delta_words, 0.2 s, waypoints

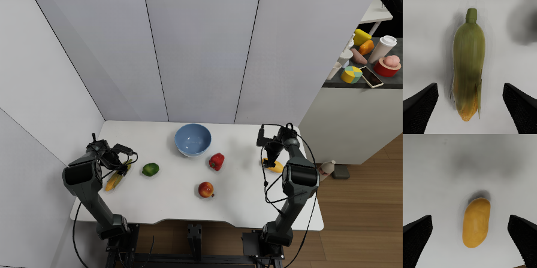R 324 968 530, -11 99 8, 33 -4 94, 96. L -423 1014 482, 1 100 1, 90 0 -43, 84. Camera 1091, 0 82 57, 100 0 0

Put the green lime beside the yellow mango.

R left 55 up 16 near 2 tipaway 3 ccw 4 tipleft 2 open 1 L right 12 up 43 near 25 tipaway 2 ccw 6 tipleft 1 open 2
